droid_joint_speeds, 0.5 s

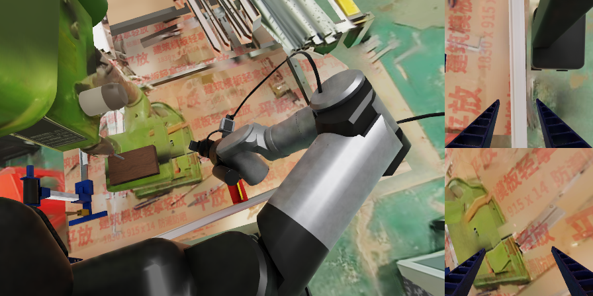R joints -69 -75 109 -124 -2 34 65, 333 -192 72, 50 26 -82, -44 -74 -51, 102. L joints -41 104 -105 -125 -76 -7 -3, 96 318 61, 2 -42 -91, -100 -5 0, 57. Camera 74 -247 843, 31 1 -95, -31 -94 -11

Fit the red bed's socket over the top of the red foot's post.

[-0.10, 0.26, -0.34, -0.37, -0.92, 1.01, 0.09, 0.00, 0.00, 0.00, 0.00, 0.00, 0.00, 0.00, 0.00, 0.44]
